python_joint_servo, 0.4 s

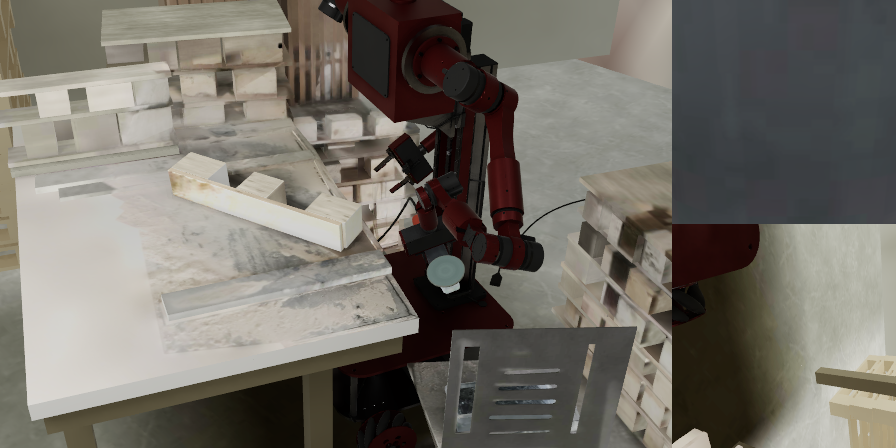R joints 35 -91 -107 -59 -163 56 85, -110 -273 -108, 85 2 -52, 51 -21 83, 91. L joints 58 40 17 -138 -39 62 6, 9 278 -29, -36 -32 -87, -93 22 31, 59. Camera 1002 1906 1270, -33 -78 -54, -92 39 0
right.servo_j([0.605, -1.589, -1.870, -1.035, -2.851, 0.985, 1.481])
right.gripper.move(0.091)
left.servo_j([1.014, 0.694, 0.299, -2.415, -0.674, 1.078, 0.103])
left.gripper.move(0.059)

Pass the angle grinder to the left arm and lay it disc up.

right.servo_j([0.613, -1.589, -1.876, -1.014, -2.849, 1.003, 1.487])
right.gripper.move(0.092)
left.servo_j([0.678, 0.433, 0.333, -2.477, -0.983, 1.125, 0.444])
left.gripper.move(0.017)
